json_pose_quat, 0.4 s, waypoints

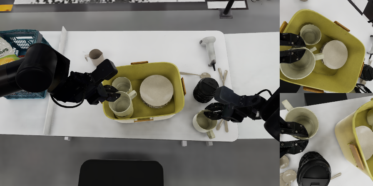R 334 -463 63, 17 40 -90, 93 -38 0, 7. L 392 -70 159, 21 -39 -90, -88 -47 0, 7. Camera 141 -202 845, 35 5 -94, -1 -100 -5
{"right": {"position": [0.334, -0.463, 0.063], "rotation": [0.123, -0.809, -0.544, -0.187], "gripper": 0.007}, "left": {"position": [0.392, -0.070, 0.159], "rotation": [0.115, 0.835, -0.501, 0.197], "gripper": 0.007}}

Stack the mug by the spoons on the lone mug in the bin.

{"right": {"position": [0.333, -0.464, 0.071], "gripper": 0.000}, "left": {"position": [0.390, -0.069, 0.134], "rotation": [0.115, 0.836, -0.500, 0.193], "gripper": 0.000}}
